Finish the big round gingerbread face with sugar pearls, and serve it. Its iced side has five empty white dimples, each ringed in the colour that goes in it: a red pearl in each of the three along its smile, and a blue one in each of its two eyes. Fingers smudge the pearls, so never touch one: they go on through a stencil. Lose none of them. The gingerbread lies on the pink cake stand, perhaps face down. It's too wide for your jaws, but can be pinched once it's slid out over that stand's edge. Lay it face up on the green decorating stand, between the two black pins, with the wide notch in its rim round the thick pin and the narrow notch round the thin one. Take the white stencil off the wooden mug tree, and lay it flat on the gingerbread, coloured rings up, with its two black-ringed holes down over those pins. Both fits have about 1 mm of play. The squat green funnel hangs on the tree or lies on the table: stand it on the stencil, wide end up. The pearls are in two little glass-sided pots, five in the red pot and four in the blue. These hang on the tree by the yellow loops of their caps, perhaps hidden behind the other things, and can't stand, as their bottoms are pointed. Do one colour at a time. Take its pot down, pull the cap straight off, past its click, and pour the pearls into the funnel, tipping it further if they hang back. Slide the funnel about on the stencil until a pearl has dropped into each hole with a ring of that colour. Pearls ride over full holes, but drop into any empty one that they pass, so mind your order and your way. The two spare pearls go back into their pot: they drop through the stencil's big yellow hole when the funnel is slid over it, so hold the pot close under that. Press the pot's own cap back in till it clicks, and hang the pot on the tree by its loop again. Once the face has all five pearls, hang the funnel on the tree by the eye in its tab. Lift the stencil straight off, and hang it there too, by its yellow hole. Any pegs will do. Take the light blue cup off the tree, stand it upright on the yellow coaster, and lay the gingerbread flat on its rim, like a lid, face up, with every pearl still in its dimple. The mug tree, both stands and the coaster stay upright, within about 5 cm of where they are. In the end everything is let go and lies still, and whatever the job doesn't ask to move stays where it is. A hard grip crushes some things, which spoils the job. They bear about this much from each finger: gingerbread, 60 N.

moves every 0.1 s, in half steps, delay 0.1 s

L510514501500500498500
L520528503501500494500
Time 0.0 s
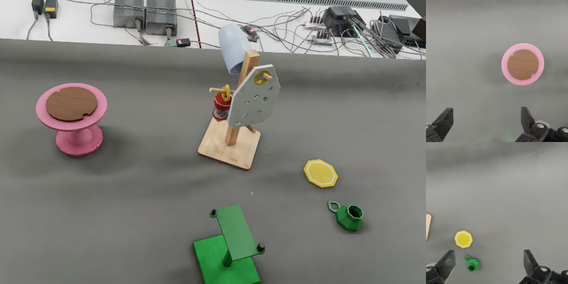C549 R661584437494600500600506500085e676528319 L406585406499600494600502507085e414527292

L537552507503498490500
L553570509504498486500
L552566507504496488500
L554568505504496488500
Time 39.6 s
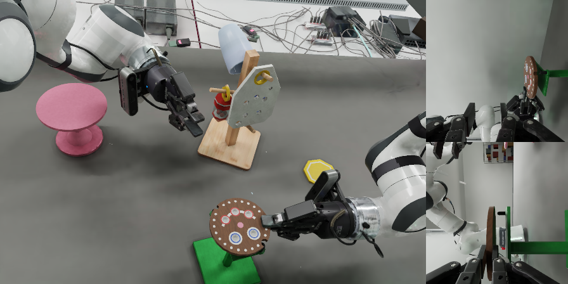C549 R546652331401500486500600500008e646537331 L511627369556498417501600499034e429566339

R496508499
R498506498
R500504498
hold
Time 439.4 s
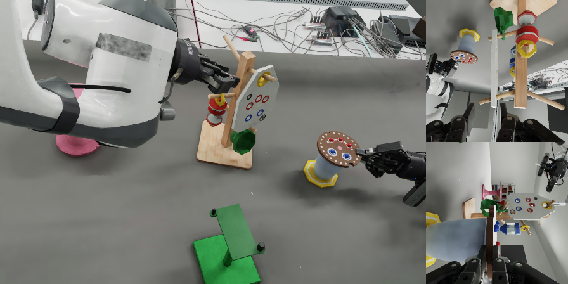C549 R620665396402501521499400500008e673547358 L525609390575549545444510582034e426525276

R499494504
R501492504
R502492502
R500492502
R500492502
R500492500
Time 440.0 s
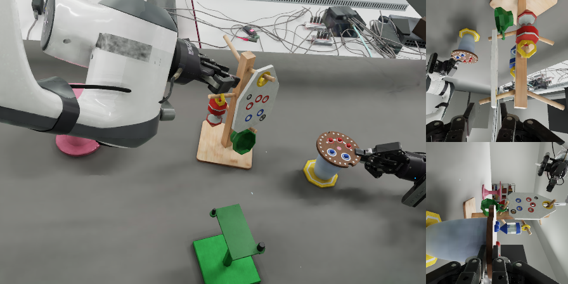C549 R620666397402501521499400500008e672548358 L525609390575549545444510582034e426525276

R500492498
R500492498
R500494498
R501496496
R501500496
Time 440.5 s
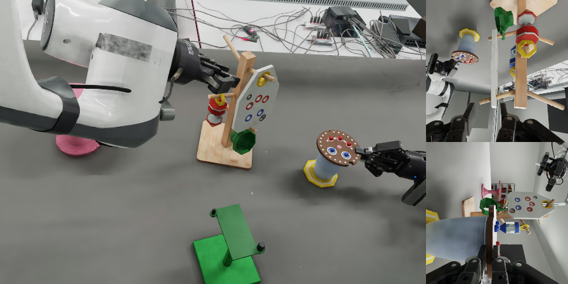C549 R620665397402501521499400499008e673548358 L525609390575549545444510582034e426525276

R501502496
hold
hold
hold
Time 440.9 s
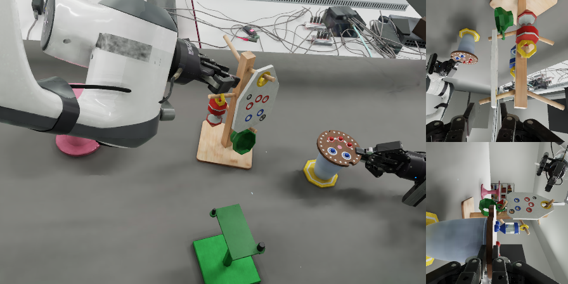C549 R620664397402500522499400499008e673547357 L525609390575549545444510582034e426525276

hold
hold
hold
hold
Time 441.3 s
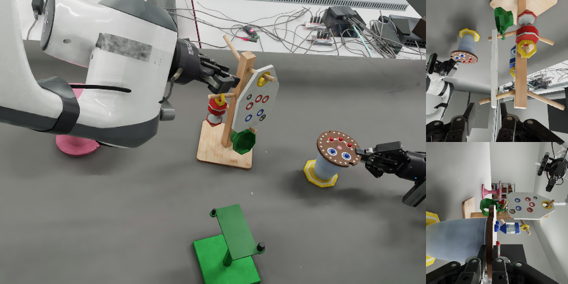C549 R620665397402501522499400500008e673547357 L525609390575549545444510582034e426525276

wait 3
R500502502
R500502502500498500492
hold
R500504502
R500504502500496500492
R499506504
R500506502
R500508500
R500510498
R500510498500494500492
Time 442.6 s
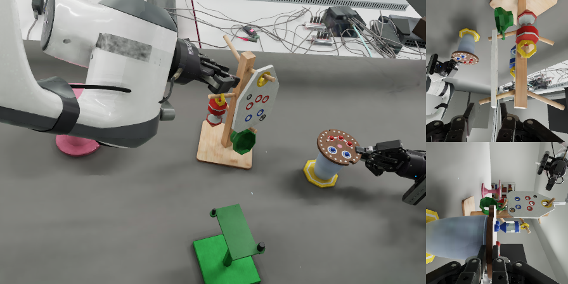C549 R620664398402501522499400500008e673547357 L525609390575549545444510582034e426525276

R500512498500494500526
R501512496500494500526
R501512494500494500526
R501512492498494500516
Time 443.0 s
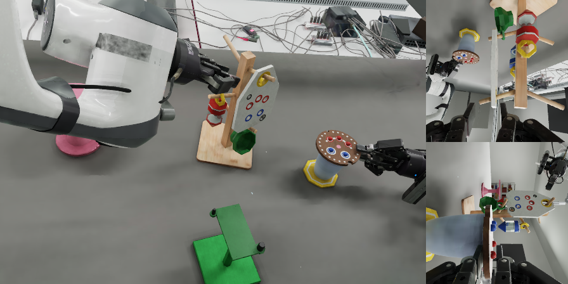C549 R620664398402501522499400499017e673547357 L525609390575549545444510582034e426525276

R501512492498494500500
R501512492
R499514490
R501512492
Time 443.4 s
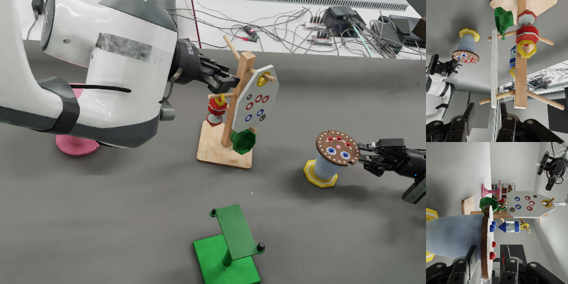C549 R620664398402501521499400500034e673547357 L525609390575549545444510582034e426525276

R501508494
hold
hold
R500494500
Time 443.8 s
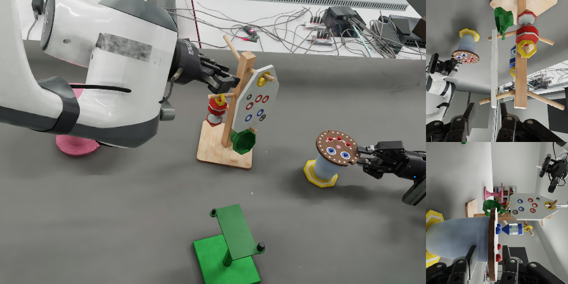C549 R620667397402502519498400501034e672549359 L525609390575549545444510582034e426525276

R512492498
R527494495
R541496493
R551496493
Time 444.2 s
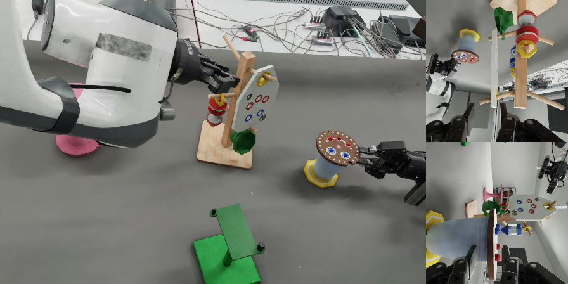C549 R622666397402502518498400501034e673549359 L525609390575549545444510582034e426525276

R555496493
R553498495
R547498496
R537498495
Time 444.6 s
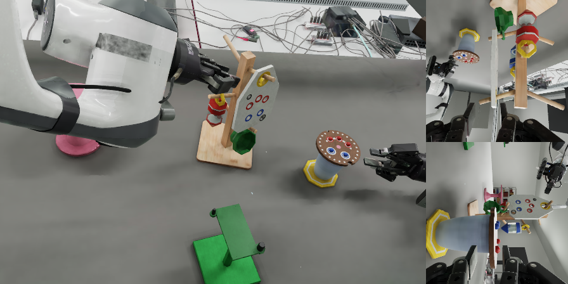C549 R629666395402502518498400501034e676549359 L525609390575549545444510582034e426525276

R527500497
R521500497
R519500496
R521498497
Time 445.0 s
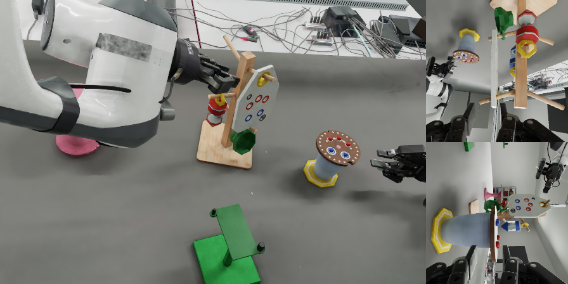C549 R634666395402502518498400502034e678549359 L525609390575549545444510582034e426525276

R523498497
R523498497
R516498498506502503500
R512498500506502503500
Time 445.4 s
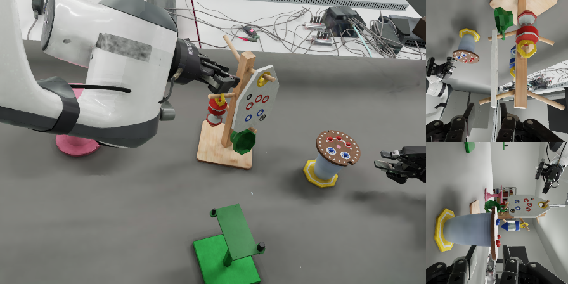C549 R636666394402502518498400502034e679549360 L525609390575549545444510582034e426525276

R506500501506502501500
R504500501
R504500501506502501500
hold
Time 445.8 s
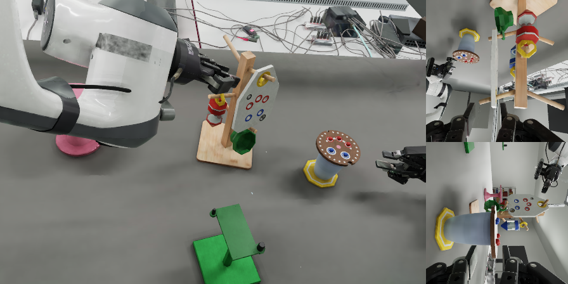C549 R637666394402502518499400502034e679550360 L525609390575549545444510582034e426525276

hold
hold
hold
hold
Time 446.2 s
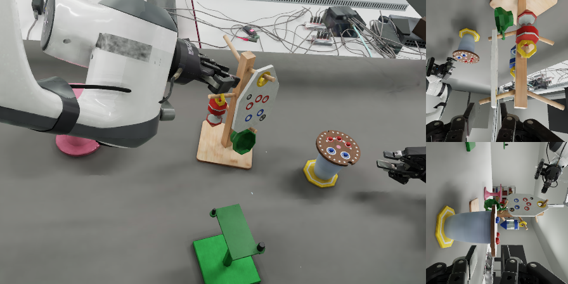C549 R638666394402501519499400500034e680550360 L525609390575549545444510582034e426525276

R494500499
R494500499
hold
hold
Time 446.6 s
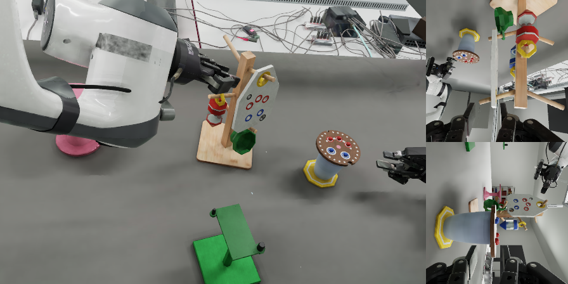C549 R637666394402501519499400499034e680550360 L525609390575549545444510582034e426525276

hold
hold
hold
hold
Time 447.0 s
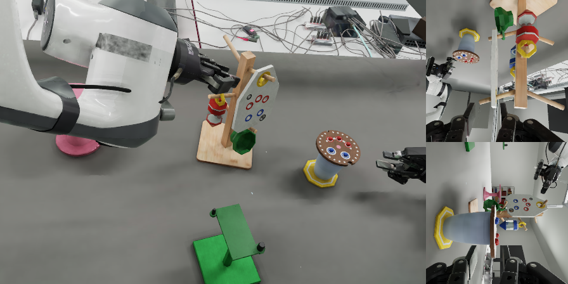C549 R637666394402501519499400499034e680550360 L525609390575549545444510582034e426525276

hold
hold
hold
hold
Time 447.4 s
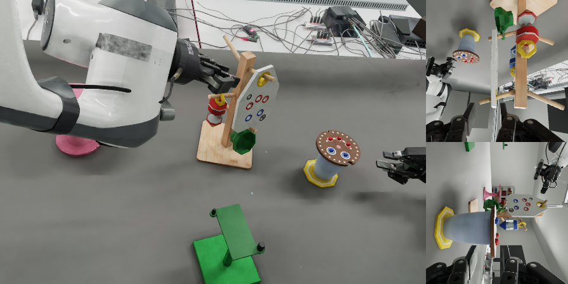C549 R637666394402501519499400499034e680550360 L525609390575549545444510582034e426525276

hold
hold
hold
hold
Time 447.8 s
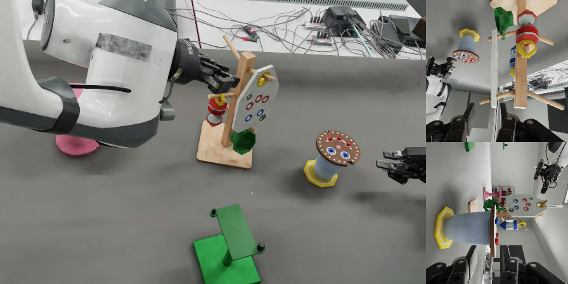C549 R637666394402501519499400499034e680550360 L525609390575549545444510582034e426525276

done
